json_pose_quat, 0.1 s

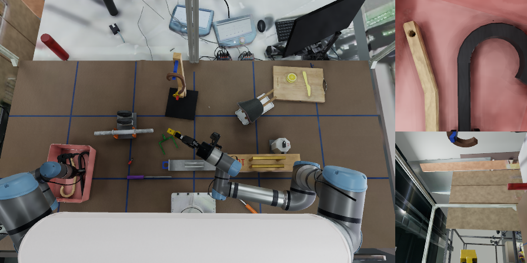R 383 62 403, 50 86 14, 7 12 -99, 7. L 234 681 20, -1 -1 -100, 22 -98 0, 23. Camera 146 -32 1460, 23 0 -97, -1 -100 0
{"right": {"position": [0.383, 0.062, 0.403], "rotation": [0.728, -0.634, 0.171, -0.196], "gripper": 0.007}, "left": {"position": [0.234, 0.681, 0.020], "rotation": [0.002, 0.994, 0.110, -0.005], "gripper": 0.023}}

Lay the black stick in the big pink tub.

{"right": {"gripper": 0.000}, "left": {"position": [0.234, 0.681, 0.042]}}
